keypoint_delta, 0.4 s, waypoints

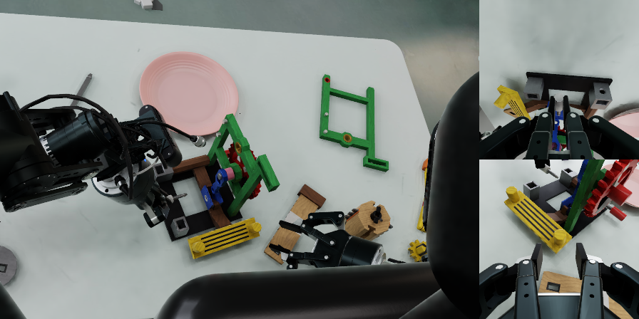R 289 787 293, -74 53 42, 37 -20 91, 40. L 87 797 342, 49 86 14, -42 9 90, 12. Camera 857, 23 85 47, 96 -27 0

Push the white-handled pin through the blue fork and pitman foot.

R502501500498501496502499504 L514500505505498489494500511
